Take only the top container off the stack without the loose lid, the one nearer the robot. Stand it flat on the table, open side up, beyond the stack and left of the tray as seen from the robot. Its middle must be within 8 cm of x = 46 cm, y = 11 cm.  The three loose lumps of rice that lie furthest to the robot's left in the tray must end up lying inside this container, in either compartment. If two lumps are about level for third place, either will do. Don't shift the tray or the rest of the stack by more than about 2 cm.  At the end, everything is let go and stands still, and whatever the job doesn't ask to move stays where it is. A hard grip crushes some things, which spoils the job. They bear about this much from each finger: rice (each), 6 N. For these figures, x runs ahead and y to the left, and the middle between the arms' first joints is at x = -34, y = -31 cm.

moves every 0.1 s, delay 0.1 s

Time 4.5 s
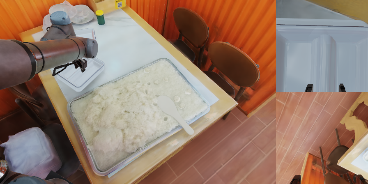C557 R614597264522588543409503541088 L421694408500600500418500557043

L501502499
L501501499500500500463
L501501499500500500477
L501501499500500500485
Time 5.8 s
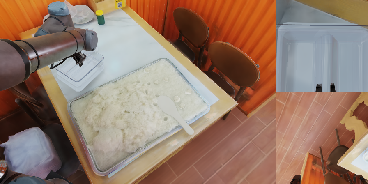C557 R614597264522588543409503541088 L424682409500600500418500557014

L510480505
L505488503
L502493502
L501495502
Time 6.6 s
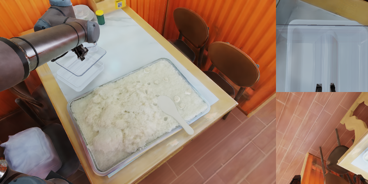C557 R614597264522588543409503541088 L427675411500600500418500557014

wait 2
L504501503
L515502512500496500490
L532504524500491500490
L552508537500485500490
L572511548499480500490
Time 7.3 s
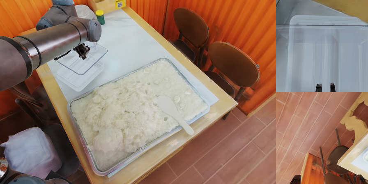C557 R614597264522588543409503541088 L430675414500600500416500554014

L589515554499475500490
L602519556499472500490
L609522553500471500490
L610525546500471500490
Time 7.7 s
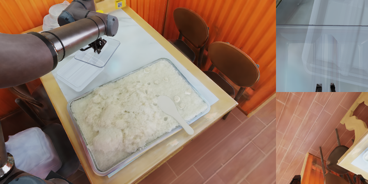C557 R614597264522588543409503541088 L449678427500600500407500537014

L603525538500474500490
L589523529500477500490
L568519519499483500490
L545514511499489500490
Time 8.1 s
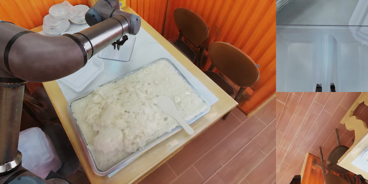C557 R614597264522588543409503541088 L473683438500600501401500516014

L526509506499494500490
L514506502499497500490
L507504501
L503503500
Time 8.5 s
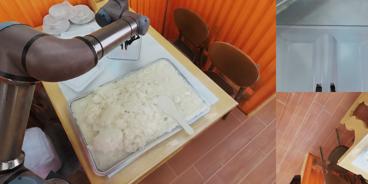C557 R614597264522588543409503541088 L481685440501600500400501509014

L502503500
L501503500
L500502499
hold
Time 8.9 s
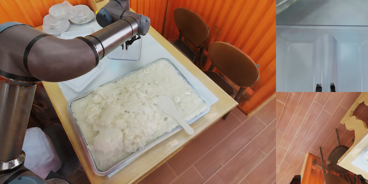C557 R614597264522588543409503541088 L482686440500600500400501508014

hold
hold
L499504500
L500508500
L500512501
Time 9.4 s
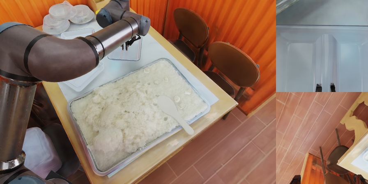C557 R614597264522588543409503541088 L482686440500600499400500508014

L500516501
L500518500
L500518500
L500518500
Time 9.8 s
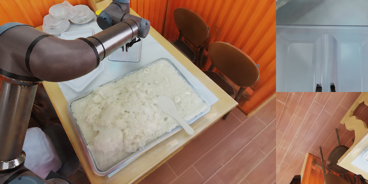C557 R614597264522588543409503541088 L482690440500600499400500508014

L500519500
L500518500
L500517500
L500514500
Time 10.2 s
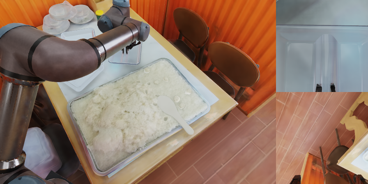C557 R614597264522588543409503541088 L482694440500600499400500508014

L500511501
L500508501500500501532
L500505501500500501532
L500503500501500500532
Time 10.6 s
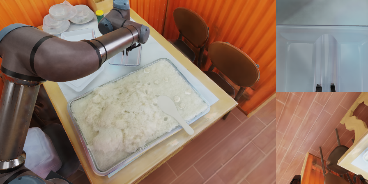C557 R614597264522588543409503541088 L482697440500600499400500508014

L500501501501500500532
L500500501501500500531
L499500501500500500516
L500487500
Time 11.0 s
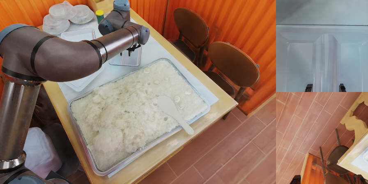C557 R614597264522588543409503541088 L482698440500600500400500508045

L500475500
L504457494
L509441487
L509450487
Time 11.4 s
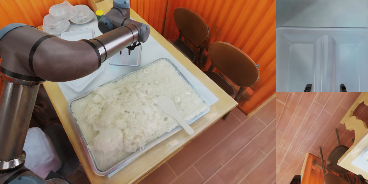C557 R614597264522588543409503541088 L482693440500600500400500508046

L507463490
L504477494
L502488497
L501493498
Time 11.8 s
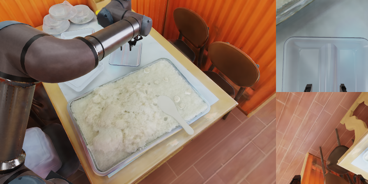C557 R614597264522588543409503541088 L484684437500600500400500508046

L501496499
L501497500
hold
hold
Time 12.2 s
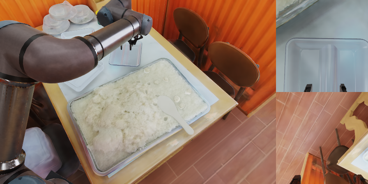C557 R614597264522588543409503541088 L484682437500600500400500508046

hold
L502500498500499500500
L508498491500495500500
L516495481500491500500
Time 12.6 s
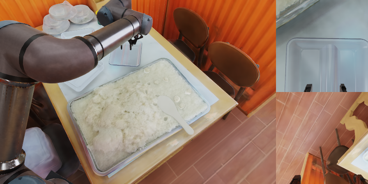C557 R614597264522588543409503541088 L485682437500600500400500508046

L526492469500485500500
L534489457500480500500
L540486447500475500500
L544485439500472500500
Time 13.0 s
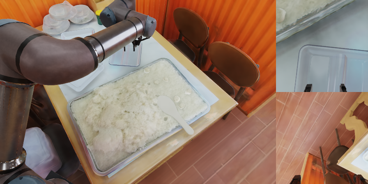C557 R614597264522588543409503541088 L490680431500600500400500497046

L544484433500470500500
L542485431500469500500
L538486432500470500500
L532489438500473500500
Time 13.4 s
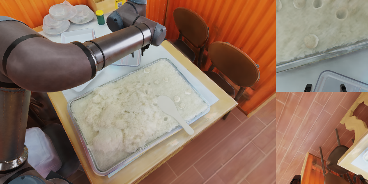C557 R614597264522588543409503541088 L502676416500600500404500473046

L525491447500477500500
L518494460500483501500
L511497473500489501500
L506499484500493501500
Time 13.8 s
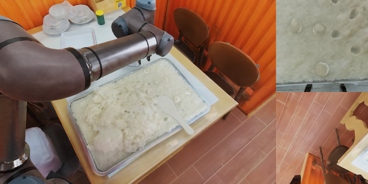C557 R614597264522588543409503541088 L509673403500600500411500454046

L502500492500496500500
L500501496
hold
hold
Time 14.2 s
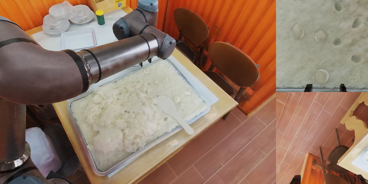C557 R614597264522588543409503541088 L510673400500600500413500450046

hold
hold
hold
hold
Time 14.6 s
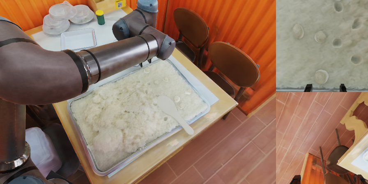C557 R614597264522588543409503541088 L510673400500600500413500450046

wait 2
L502504500
L504509499
L505513498
L506518497
L507520496
L507520496
L506521496
